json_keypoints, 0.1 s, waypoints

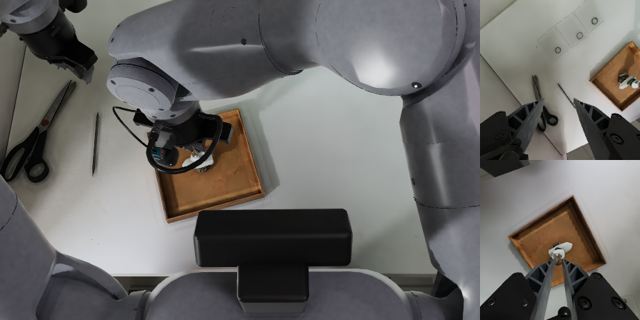R 310 126 75, 0 -4 -100, 25 97 -4, 9. L 410 311 138, 0 0 -100, -55 -84 0, 48. Camera -32 -4 856, 38 7 -92, 1 -100 -7
{"right": {"points": [310.2, 131.0, 194.8, 306.4, 112.2, 75.4, 313.9, 140.6, 74.3]}, "left": {"points": [409.6, 310.7, 257.8, 391.2, 282.0, 137.8, 428.4, 339.2, 137.9]}}

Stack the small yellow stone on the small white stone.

{"right": {"points": [307.1, 130.8, 190.8, 303.7, 114.6, 71.3, 309.9, 138.0, 70.4]}, "left": {"points": [410.5, 311.1, 258.4, 391.9, 282.3, 138.4, 429.4, 339.9, 138.5]}}
